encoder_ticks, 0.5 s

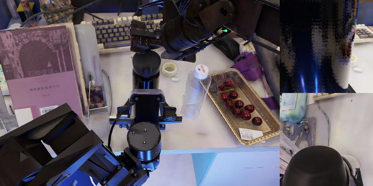R joints 31 95 92 -44 -4 35, 384 -51 228, 50 41 -76, 9 -90 -43, 74. L joints -54 130 56 77 -49 6, 380 -44 82, 99 -14 -2, -14 -99 -3, 65. Camera -31 30 612, 62 -9 -78, -15 -99 0
2399,3130,3096,1543,2008,2446,74,1431,3528,2689,2927,1491,2115,65

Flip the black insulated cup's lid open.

2546,3037,2656,2321,2437,2449,74,1431,3528,2689,2927,1490,2111,25
